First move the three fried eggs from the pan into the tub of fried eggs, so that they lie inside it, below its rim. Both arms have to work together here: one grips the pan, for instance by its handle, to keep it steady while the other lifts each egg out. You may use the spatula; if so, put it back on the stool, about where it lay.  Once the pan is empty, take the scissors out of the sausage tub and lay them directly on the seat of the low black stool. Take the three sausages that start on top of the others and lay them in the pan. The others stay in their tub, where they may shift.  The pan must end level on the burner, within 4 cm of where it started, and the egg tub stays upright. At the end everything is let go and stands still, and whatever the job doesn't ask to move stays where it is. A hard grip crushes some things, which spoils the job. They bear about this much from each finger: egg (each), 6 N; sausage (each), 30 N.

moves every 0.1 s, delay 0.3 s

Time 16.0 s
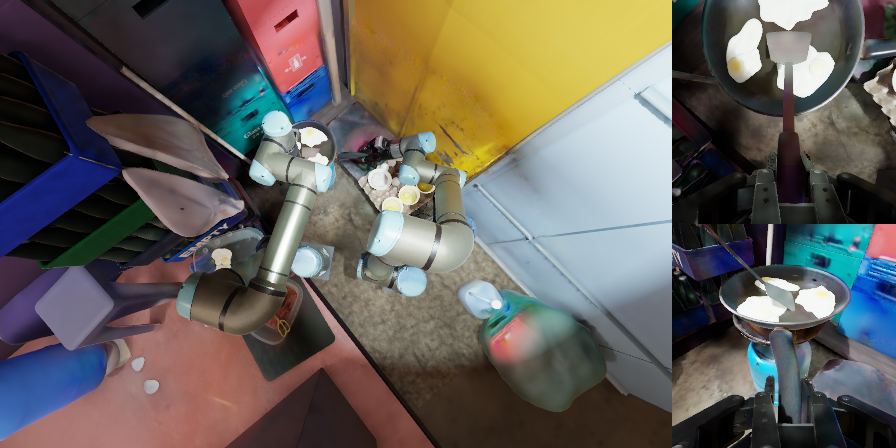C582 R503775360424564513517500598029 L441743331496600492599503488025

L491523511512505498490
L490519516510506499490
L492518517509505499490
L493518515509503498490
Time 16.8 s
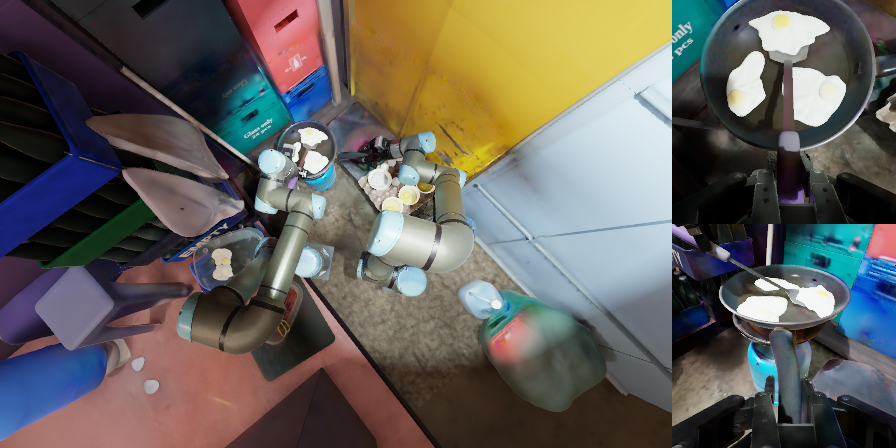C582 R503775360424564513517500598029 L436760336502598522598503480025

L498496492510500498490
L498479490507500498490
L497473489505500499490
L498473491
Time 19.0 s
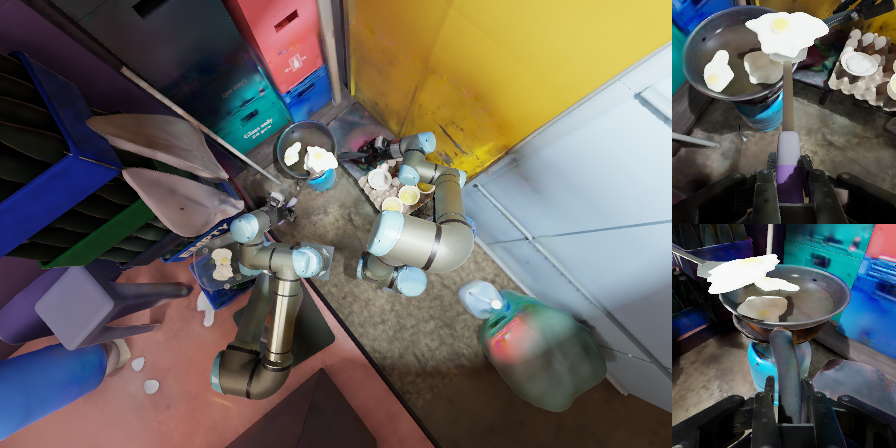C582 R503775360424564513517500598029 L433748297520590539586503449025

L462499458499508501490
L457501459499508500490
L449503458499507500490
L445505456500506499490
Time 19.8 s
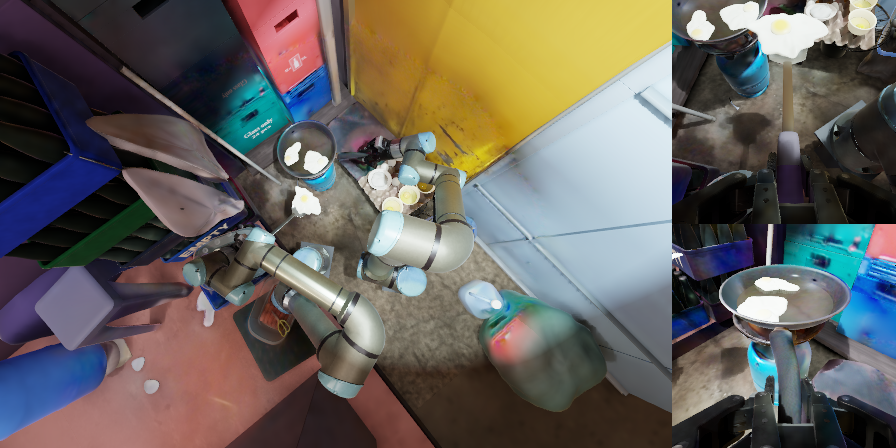C582 R503775360424564513517500598029 L404748261527591532573503432025

L446506449501496500490
L446506448501495500490
L446507448500496500490
L446508449500496500490
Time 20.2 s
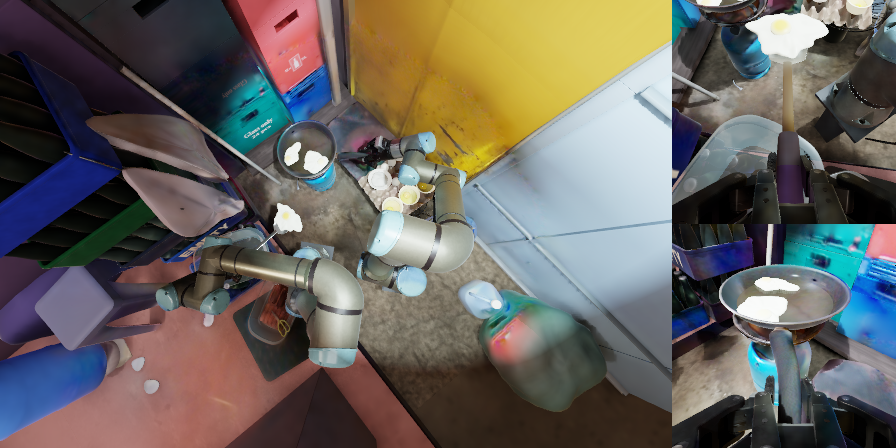C582 R503775360424564513517500598029 L384751243527591533574502432025

L445509450500496500490
L444509451500496500490
L444510453499497501490
L444511454498497501490
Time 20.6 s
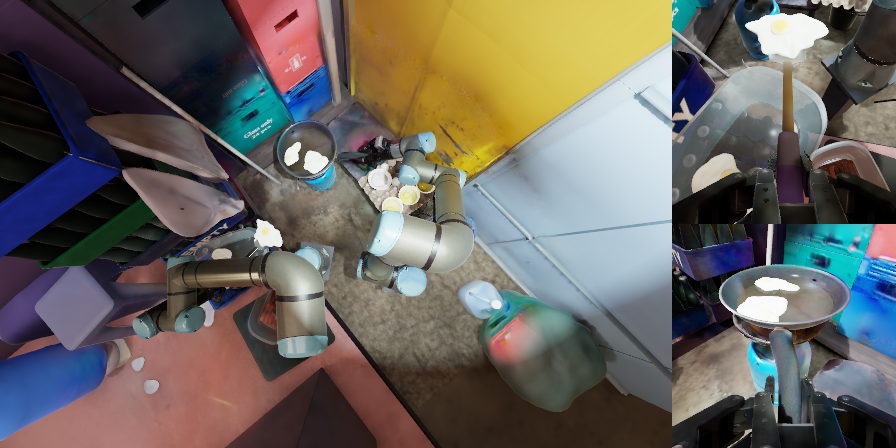C582 R503775360424564513517500598029 L364753224525590534577503437025

L463513472492498506490
L481513488487499510490
L501512506485500511490
L506509510486500510490
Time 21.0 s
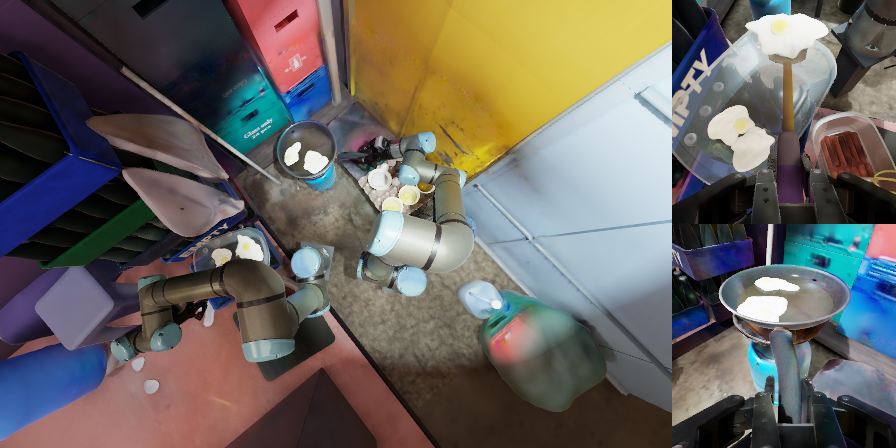C582 R503775360424564513517500598029 L345757207522592534580503440025

L511506516487500510490
L513503517487500511490
L514492519486500511490
L515483520485499511490
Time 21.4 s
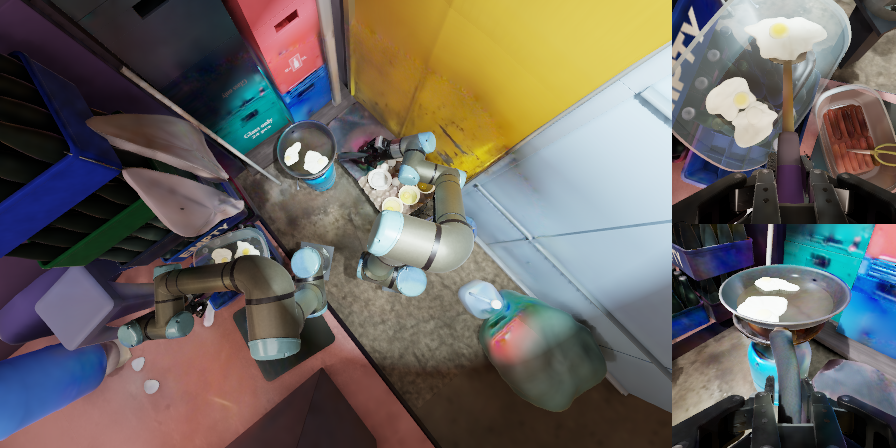C582 R503775360424564513517500598029 L344761208510598517580502440025

L514476520484500512490
L513477518484500512490
L505481507488500510490
L497485497491500507490
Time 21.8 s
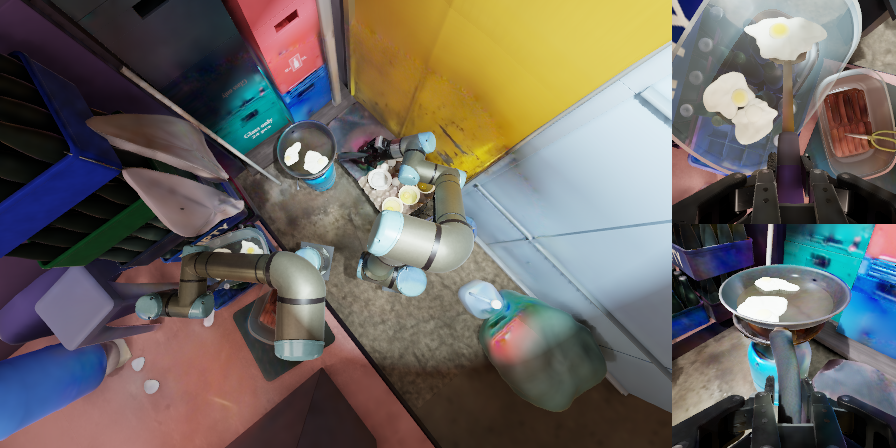C582 R503775360424564513517500598029 L349758215496600499580502440025

L491486488494500504490
L490484487494500504490
L489479485498500502490
L488476484
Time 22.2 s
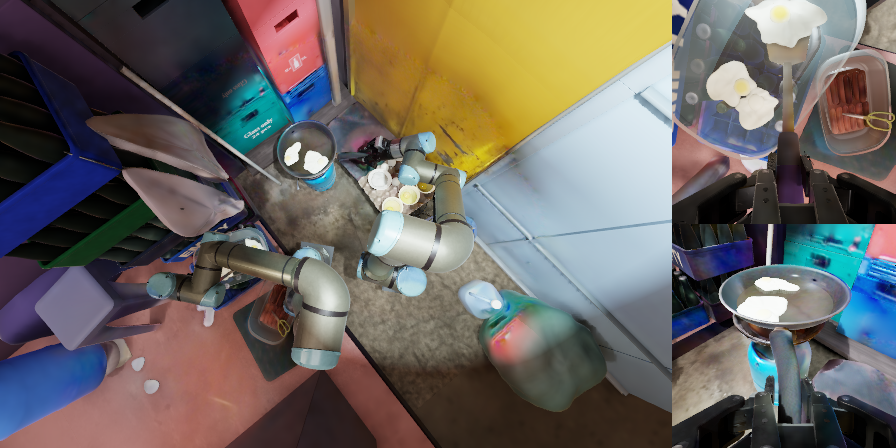C582 R503775360424564513517500598029 L350752216485598484579502439025

L490478487502500498490
L493484491502500498490
L497492496
L499496498
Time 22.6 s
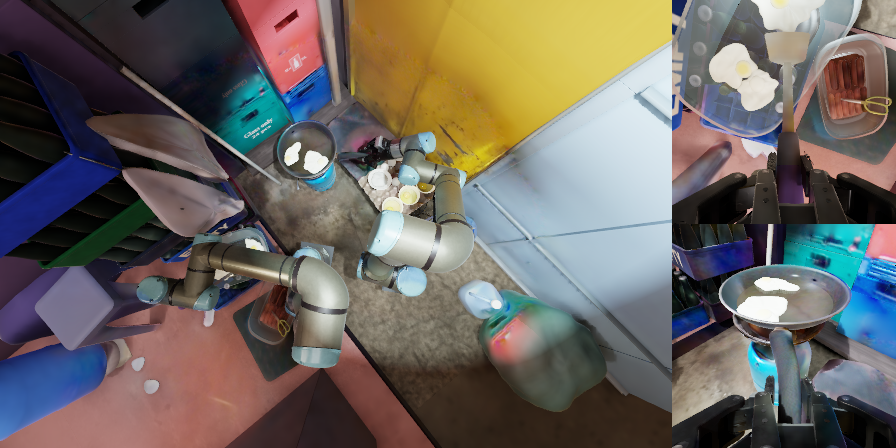C582 R503775360424564513517500598029 L346744211483597481579502439025

L500500500
hold
L500494500
L500488500
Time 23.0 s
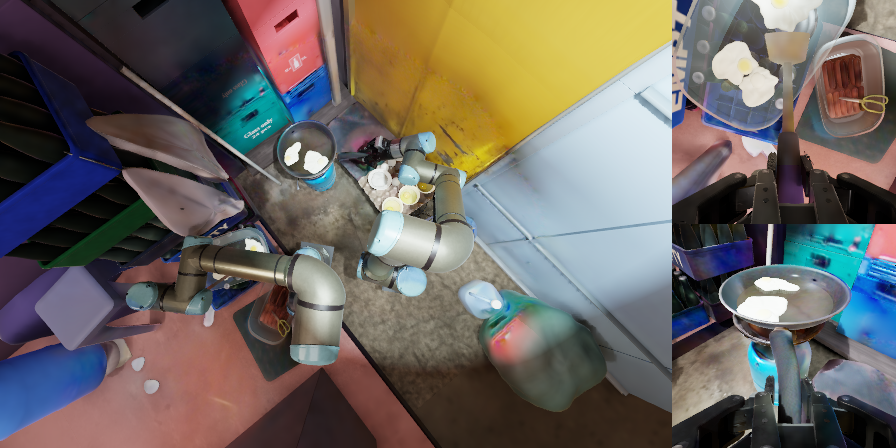C582 R503775360424564513517500598029 L345741210484597483579502439025

L504472503500499500490
L508461505501498500490
L529461518502494500490
L547470528503490500490
L563479538504487500490
L565482538504486499490
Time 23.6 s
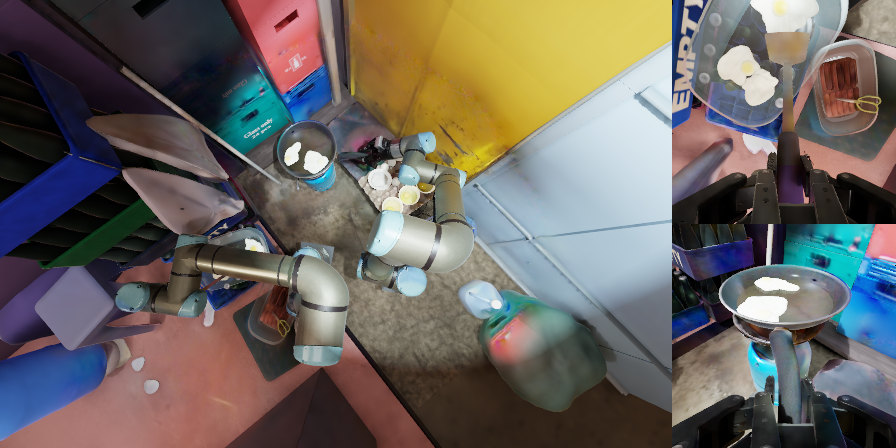C582 R503775360424564513517500598029 L347731211485597483580502441025

L566486540505486499490
L565486541506486498490
L563487543507486498490
L562487545507485498490
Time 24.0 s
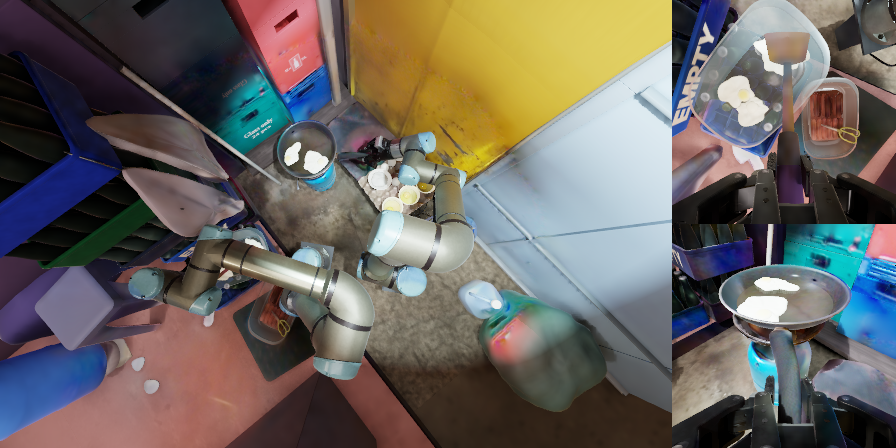C582 R503775360424564513517500598029 L368723224488598485589504454025

L559488547507484498490
L557490548508483497490
L552491549507482495490
L549492550506481494490
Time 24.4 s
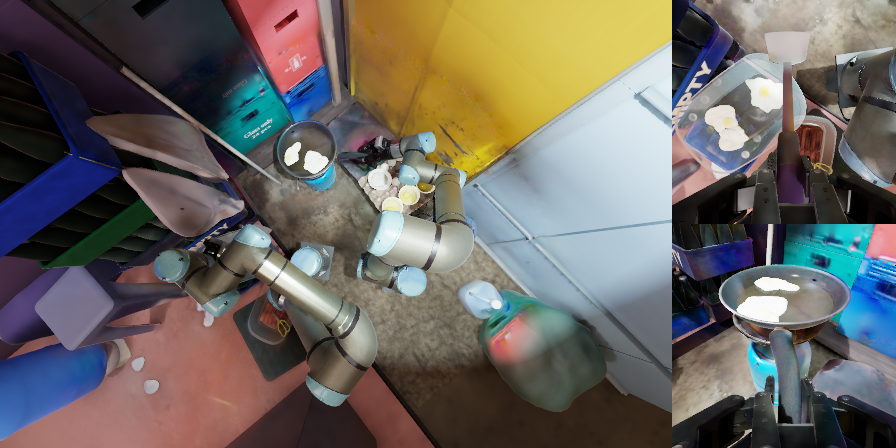C582 R503775360424564513517500598029 L391718240493599492596505472025

L546494552504478494490
L545496554502477494490
L545498559501475495490
L544498562500474495490
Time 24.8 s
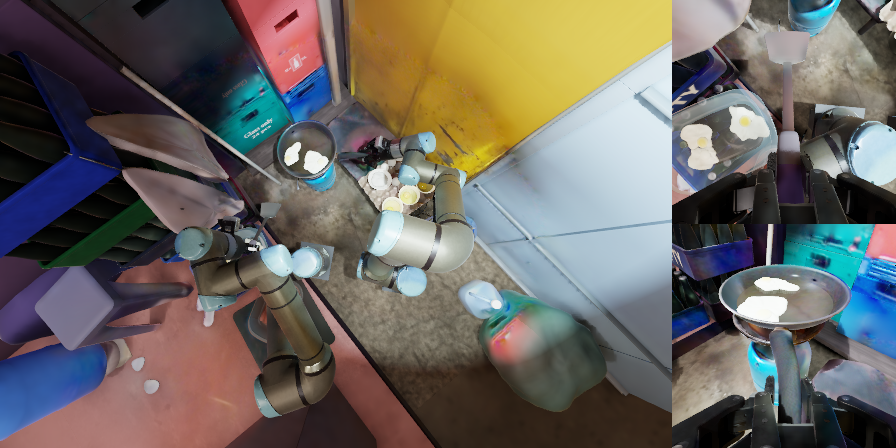C582 R503775360424564513517500598029 L410715258499600499600500495025

L544500565499473496490
L543502564497473497490
L544503565497473498490
L543503564497472498490
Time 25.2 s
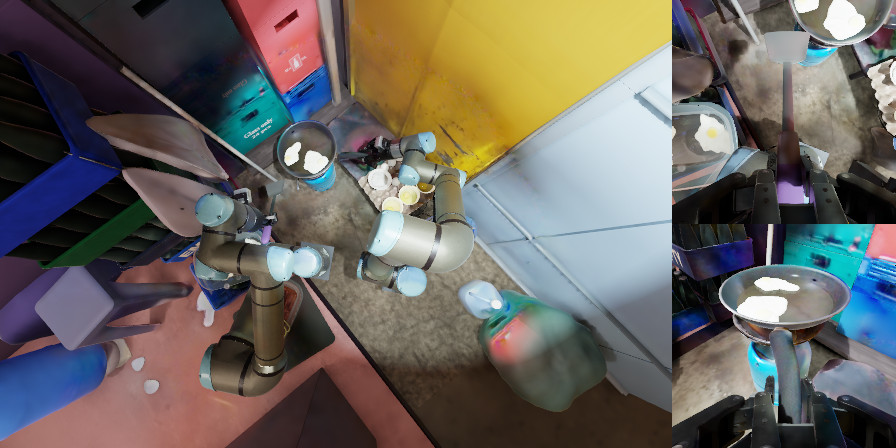C582 R503775360424564513517500598029 L426714280506600502596494526025

L542503566497472498490
L540503566497472499490
L539504568497472499490
L537505568497472499490
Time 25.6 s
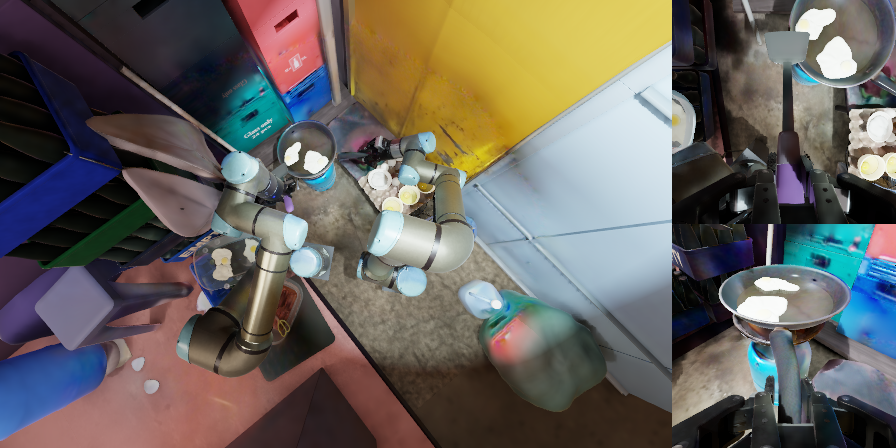C582 R503775360424564513517500598029 L441715303508600501581493558025

L536506569496472498490
L536506568496472498490
L536506568496472497490
L536506569496472497490
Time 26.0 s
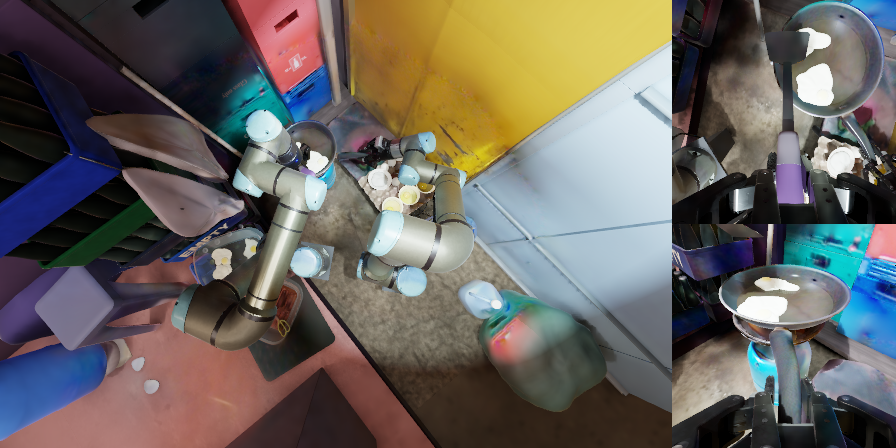C582 R503775360424564513517500598029 L455717328510600500556495583025

L535506569495472496490
L534507568495472497490
L527514554497478497490
L521522541498483498490
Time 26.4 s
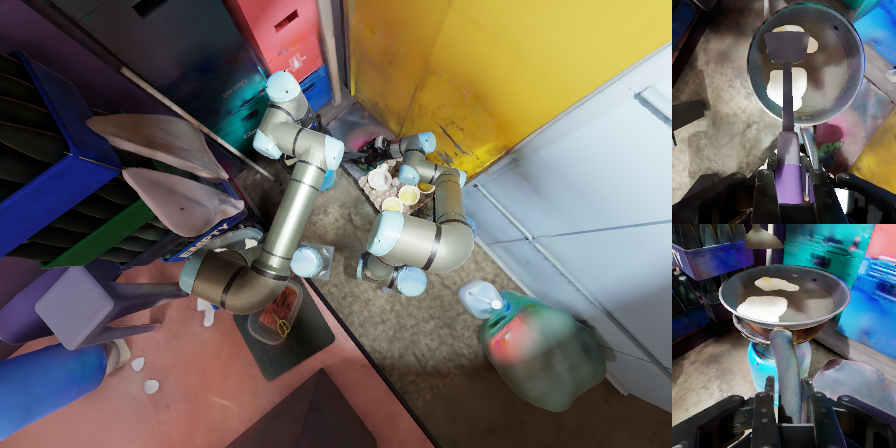C582 R503775360424564513517500598029 L468719353514599499523498597025

L511524520499492499490
L504521509499496500490
L500511500
L500505500
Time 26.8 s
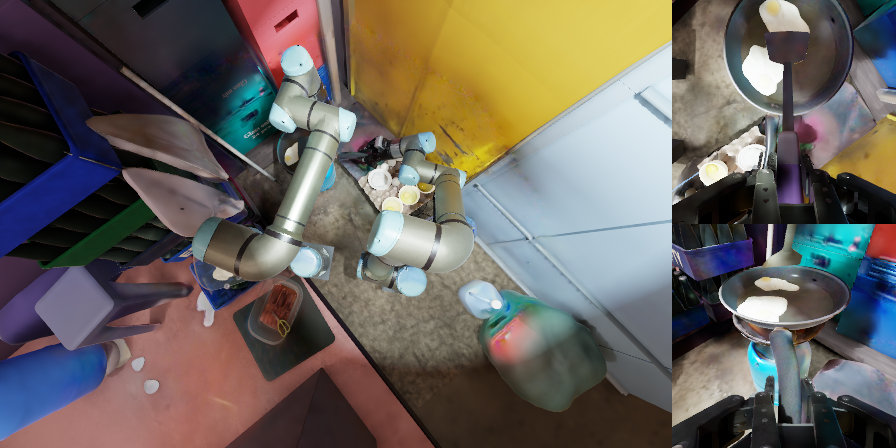C582 R503775360424564513517500598029 L477725372517598499497501600025

hold
hold
L500506499
L500512499
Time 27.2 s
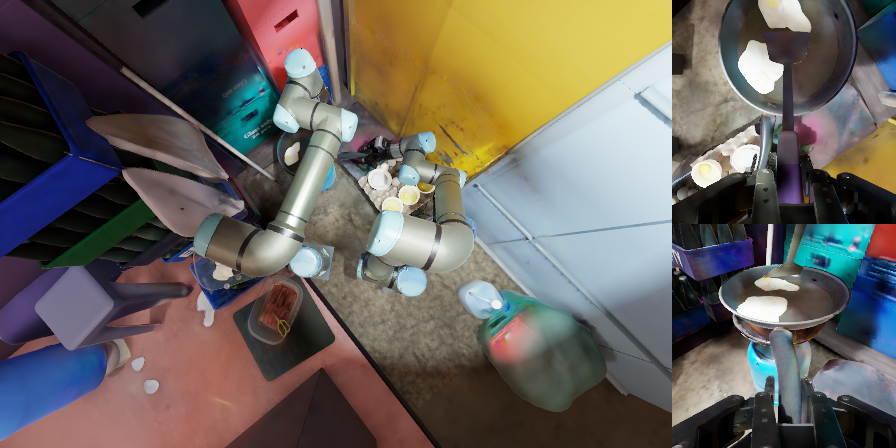C582 R503775360424564513517500598029 L477728373517598499495502600025

L500520498
L500523498
L500521498500500499490
L500516499
L504515500500500502490
L507518501499500507490
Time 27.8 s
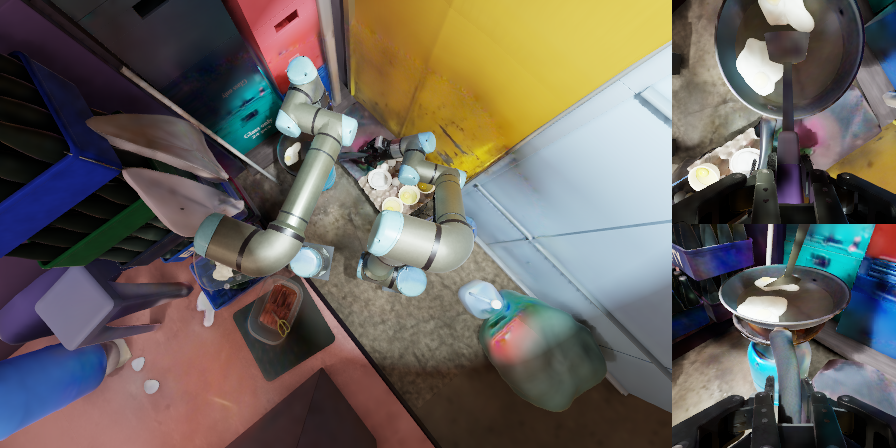C582 R503775360424564513517500598029 L477735372517598499495502600025

L511523501499500512490
L511525501499500514490
L509527501499500515490
L505528501499499515490
